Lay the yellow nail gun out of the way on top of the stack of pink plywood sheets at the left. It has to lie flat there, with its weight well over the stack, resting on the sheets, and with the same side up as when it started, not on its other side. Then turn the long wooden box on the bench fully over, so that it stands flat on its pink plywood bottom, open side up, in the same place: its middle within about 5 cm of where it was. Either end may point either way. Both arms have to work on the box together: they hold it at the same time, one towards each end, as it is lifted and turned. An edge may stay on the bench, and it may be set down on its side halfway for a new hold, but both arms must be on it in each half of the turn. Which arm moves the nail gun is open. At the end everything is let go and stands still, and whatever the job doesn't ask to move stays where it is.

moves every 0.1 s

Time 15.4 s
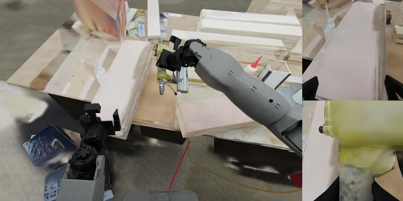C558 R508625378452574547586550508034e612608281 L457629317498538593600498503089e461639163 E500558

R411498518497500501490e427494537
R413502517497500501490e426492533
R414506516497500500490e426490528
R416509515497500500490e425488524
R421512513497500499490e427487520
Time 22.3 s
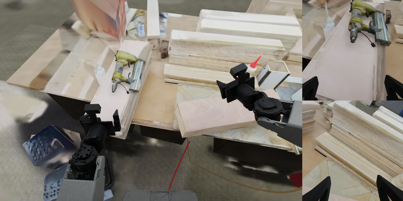C558 R577614349481537591589468532062e672571235 L458629317498538592600498503089e462639162 E500558

B492482498
B492482499
B492482498
B492482498
B492482498
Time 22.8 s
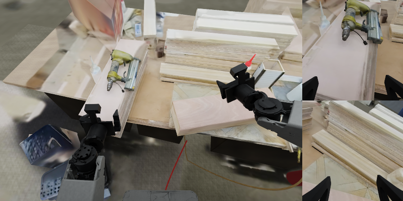C558 R577616350482537591590468531062e671573235 L457631319499538592600498502089e459641164 E500558

B492482498
B493482498
B493481498
B493481498
B492482498
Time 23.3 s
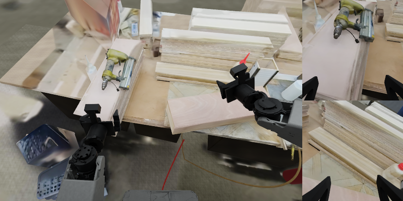C557 R576617352483537591590468530062e669574236 L456633322500538592600498501089e457642167 E500558

B492482498
B492482498
B492482498
B492482498
B492482499
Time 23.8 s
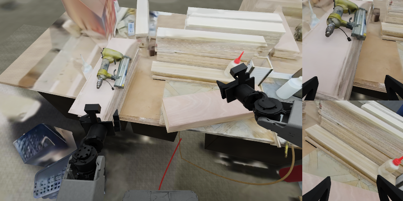C558 R578617352482537591590468531062e672574237 L458633322499538592600498502089e460643167 E500558

B492482499
B492481498
B493481498
B493481498
B493482498
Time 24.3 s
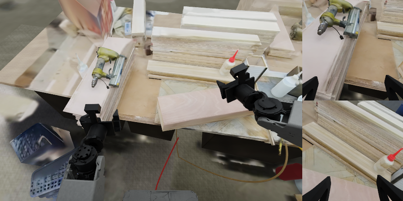C557 R576617348482537591590468531062e670574233 L456632317499538592600498502089e458642163 E500558

B492482498
B492482498
B492482498
B492482498
B492482498
